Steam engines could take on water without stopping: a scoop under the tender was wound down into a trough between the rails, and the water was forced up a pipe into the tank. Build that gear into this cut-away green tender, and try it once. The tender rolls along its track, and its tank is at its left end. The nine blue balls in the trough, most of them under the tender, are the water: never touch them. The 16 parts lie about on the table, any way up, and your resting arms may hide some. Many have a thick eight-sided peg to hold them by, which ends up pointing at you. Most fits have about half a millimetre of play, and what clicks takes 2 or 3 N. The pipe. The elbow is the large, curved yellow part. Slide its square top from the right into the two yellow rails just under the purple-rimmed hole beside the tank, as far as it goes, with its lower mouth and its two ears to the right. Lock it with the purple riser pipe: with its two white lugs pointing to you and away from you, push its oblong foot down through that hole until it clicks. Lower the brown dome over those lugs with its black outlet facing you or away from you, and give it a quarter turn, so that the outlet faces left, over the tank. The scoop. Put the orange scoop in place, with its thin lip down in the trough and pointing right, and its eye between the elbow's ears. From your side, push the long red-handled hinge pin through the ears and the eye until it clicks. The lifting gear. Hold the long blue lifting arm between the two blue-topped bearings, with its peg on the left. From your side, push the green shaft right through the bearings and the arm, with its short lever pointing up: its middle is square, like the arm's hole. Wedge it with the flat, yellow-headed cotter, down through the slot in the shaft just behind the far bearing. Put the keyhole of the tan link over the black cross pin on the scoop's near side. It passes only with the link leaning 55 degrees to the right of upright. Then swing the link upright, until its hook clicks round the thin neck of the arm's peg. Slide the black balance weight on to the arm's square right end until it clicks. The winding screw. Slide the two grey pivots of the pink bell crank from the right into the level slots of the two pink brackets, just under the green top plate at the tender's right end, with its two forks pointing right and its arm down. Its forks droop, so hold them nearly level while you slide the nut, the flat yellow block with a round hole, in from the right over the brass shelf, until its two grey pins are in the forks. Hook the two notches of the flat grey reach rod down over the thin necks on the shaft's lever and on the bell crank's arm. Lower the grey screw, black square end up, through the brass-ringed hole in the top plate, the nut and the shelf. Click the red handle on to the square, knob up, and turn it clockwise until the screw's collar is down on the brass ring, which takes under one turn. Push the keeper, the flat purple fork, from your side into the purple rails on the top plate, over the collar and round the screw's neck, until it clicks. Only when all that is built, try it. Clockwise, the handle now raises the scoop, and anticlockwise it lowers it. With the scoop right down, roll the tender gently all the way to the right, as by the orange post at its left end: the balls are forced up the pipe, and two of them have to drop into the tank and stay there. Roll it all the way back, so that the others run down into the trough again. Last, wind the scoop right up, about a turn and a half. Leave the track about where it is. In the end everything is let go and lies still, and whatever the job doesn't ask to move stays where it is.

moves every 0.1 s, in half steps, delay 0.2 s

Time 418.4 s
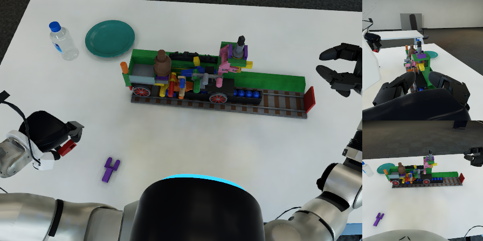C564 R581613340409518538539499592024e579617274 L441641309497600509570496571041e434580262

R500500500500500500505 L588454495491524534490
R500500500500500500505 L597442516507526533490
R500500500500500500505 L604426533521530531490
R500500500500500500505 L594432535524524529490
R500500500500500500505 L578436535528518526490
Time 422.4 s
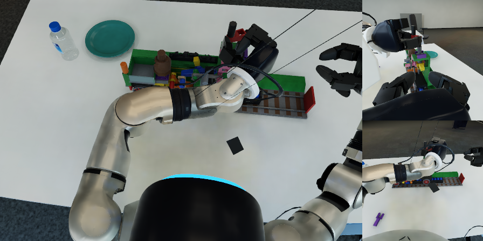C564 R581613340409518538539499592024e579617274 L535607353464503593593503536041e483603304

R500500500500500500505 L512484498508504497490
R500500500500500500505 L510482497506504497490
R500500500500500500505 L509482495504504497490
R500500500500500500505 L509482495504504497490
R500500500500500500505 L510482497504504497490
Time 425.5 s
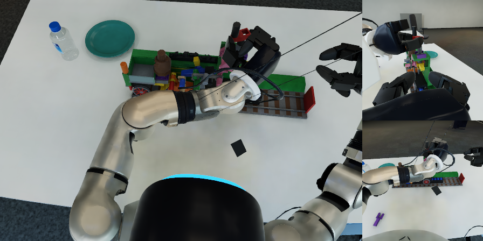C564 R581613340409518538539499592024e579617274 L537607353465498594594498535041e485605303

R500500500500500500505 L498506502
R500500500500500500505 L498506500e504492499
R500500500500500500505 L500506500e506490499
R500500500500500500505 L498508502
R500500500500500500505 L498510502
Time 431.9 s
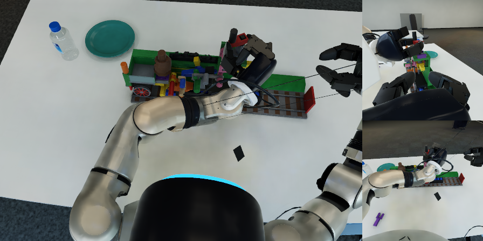C564 R581613340409518538539499592024e579617274 L536611353463492593593493536041e488607302

L500504500501500508490
L498506502
L498506502
L498508502
L498506502
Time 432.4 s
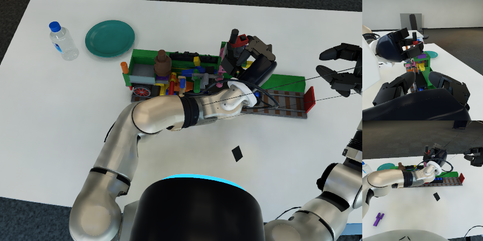C564 R581613340409518538539499592024e579617274 L537612353464491593593498535041e488607302

L498506502
L498508500
L498510500
L498510500
L498510500
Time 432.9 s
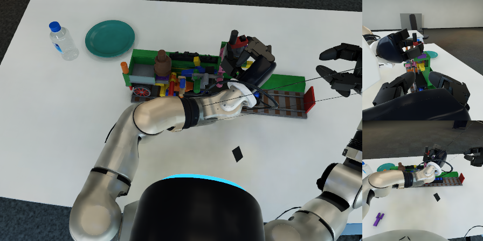C564 R581613340409518538539499592024e579617274 L537612353464490593593497535041e488607302

L500510500
L498510502
L498510502
L500508500
L500510500
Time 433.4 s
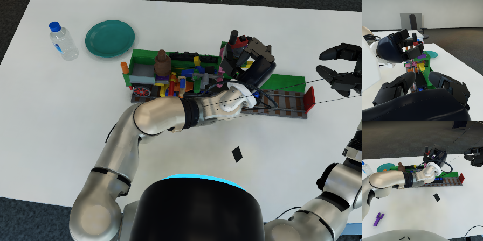C564 R581613340409518538539499592024e579617274 L537612353464490593593496536041e488608302

L500508500
L498506500
L498504498
L498504498498500502514
L498504500498500502514
L500504500498500502511
L498502500500500500507
L498494500500500498506
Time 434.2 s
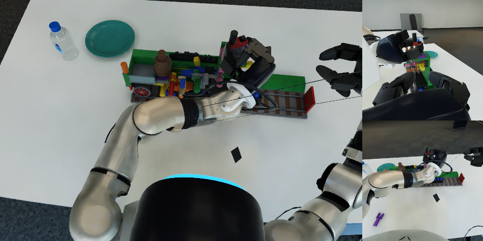C564 R581613340409518538539499592024e579617274 L537614353465490593594499535043e488608302

L500494500502500498506
L500494500502500498505
L504496487502500498505
L508498475502500500505
R477494505499500496500 L506506457496502501505
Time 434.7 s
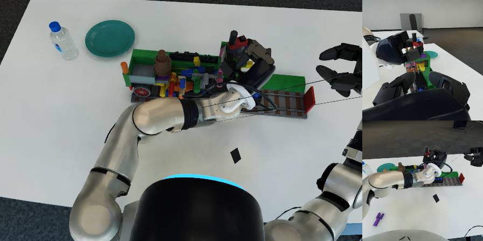C564 R581613340409518538539499592024e579617274 L536613353465491593594498535045e487607302

R453488511497500494500 L498512448492506501505
R432482516497500490507 L478522449484508500500
R426484519495500491507 L461528455478512499500e455468513
R428482517497500490506 L458528460476512500500e453468509
R430482518497500490508 L458534462472512500496
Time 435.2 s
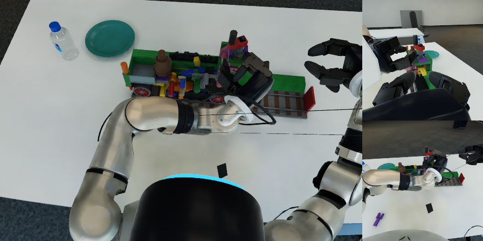C564 R571610343410522537538499593025e577618277 L533616344467498594594500533045e482604303

R428482519496502488508 L454538464469512498500
R426482519494502489507 L454534462469512498500
R449490513495502491506 L471526470478510499500
R451490513495502491508 L469528468478510499500
R442486517497502490508 L459534466473512498500
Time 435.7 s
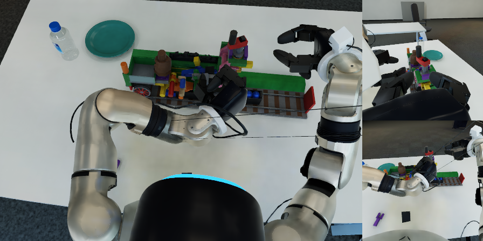C564 R555605346411529535536499593028e571615283 L522622337473517595596506526045e470600304

R436484517497502490507 L452534465471512498500
R448490516497502490506 L453536458469514498492
R458492514495504493506 L451540455467516499492
R468496513497504492506 L457536458471514498494
R483498509497504496505 L457536456469516498500
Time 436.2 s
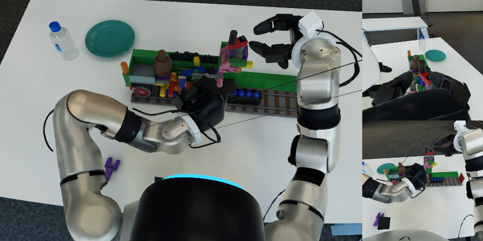C564 R542602349413536533535499594030e565611288 L510629331479535591598510519041e458599302

R497502505500504498505 L453538454467516499500
R500500502500502498505 L456536460470514500500
R500498502500502498505 L459540455468516501500
R500498502500500498505 L453544452465516499500
R500498502500500500505 L455542456467514499500
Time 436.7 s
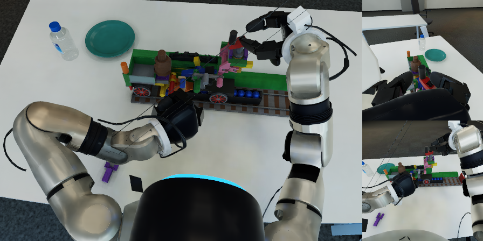C564 R540602350414537534536500593031e563610290 L499635324487553584599511508039e444597294

R500500502502500500505 L459542451467516499500
R498498500502500500505 L454544450465518499500
R498498500502500500505 L457540456468516501500
R500500500500500500505 L459542453465516499500
R500502500500500500505 L453546452464516499500
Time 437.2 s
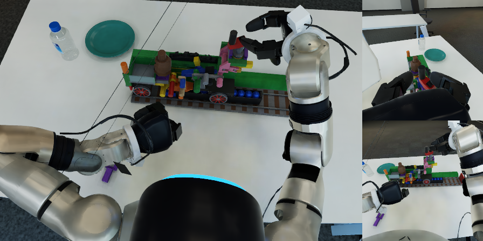C564 R539602350414538534536499593031e562609290 L487643317493570571599511498039e434594282

R500502500500500500505 L453542456468512501500
R500500500500500500505 L453542454466514501500
R500502500500500500505 L449544453464516499500
R500502500500500500505 L451542457468512501500
R500502500500500500505 L451542455466512501500
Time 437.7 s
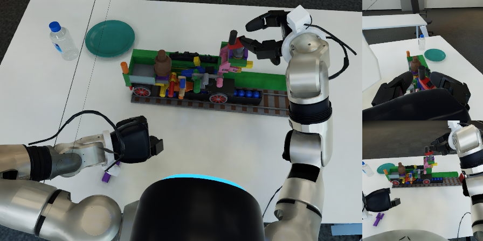C564 R539602350414538534537499593031e562609290 L476650310500584555599509487039e430592272

R500500500500500500505 L447544453465514499500
R500500500500500500505 L447542457468512501500
R500500500500500500505 L452538459470510500500
R500500500500500500505 L456534462472510500500
R500500500500500500505 L461532465474508502500
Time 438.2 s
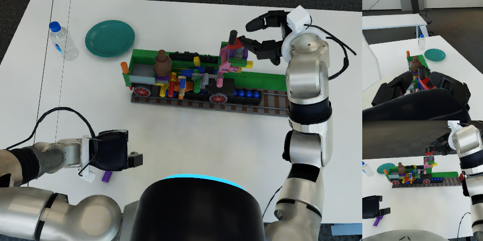C564 R540602350414538534537499593031e562609290 L465657302505593536597504477039e429592269

R500500500500500500505 L465528469478508501500
R500500500500500500505 L476520475484504500500
R500500500500500500505 L480518477486504500500
R500500500500500500505 L483516478486504500500
R500500500500500500505 L483516478486504502500
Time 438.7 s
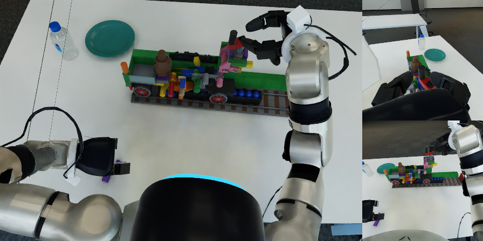C564 R540602350414538534537499593031e562609290 L459661299506597525596501472039e429593271

R500500500500500500505 L483516478486502502500e498510498
R500500500500500500505 L485516478486502500500
R500500500500500500505 L488510486490504499500
R500500500500500500505 L491506493494504499500
R500500500500500500505 L492508487494502501500
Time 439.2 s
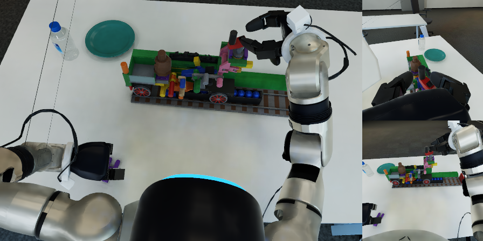C564 R540602350414538534537499593031e562609290 L456663296506598518595499470039e429594271

R500500500500500500505 L494508487494500501500
R500500500500500500505 L496506488
R500500500500500500505 L498506488
R500500500500500500505 L498506488
R500500500500500500505 L498506488
R500500500500500500505 L499504490
